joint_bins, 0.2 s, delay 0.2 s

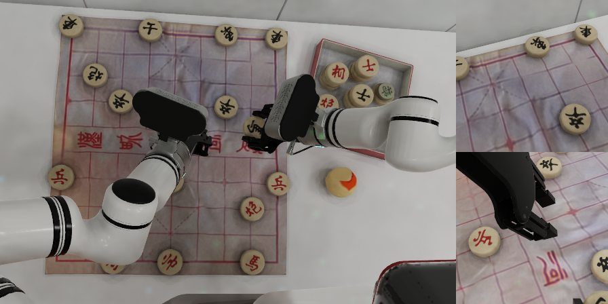R joints 67 99 -155 -79 -120 -39 195, 338 64 67, 20 46 -87, 92 -40 0, 45. L joints -38 -66 -14 -117 -6 43 91, 326 183 84, 45 -20 -87, -40 -92 1, 38. Camera 153 209 870, 17 -11 -98, -1 -99 11

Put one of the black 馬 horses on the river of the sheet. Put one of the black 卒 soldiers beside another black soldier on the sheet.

130 140 132 139 124 124 127 161 140 134 124 130 136 121 124 156
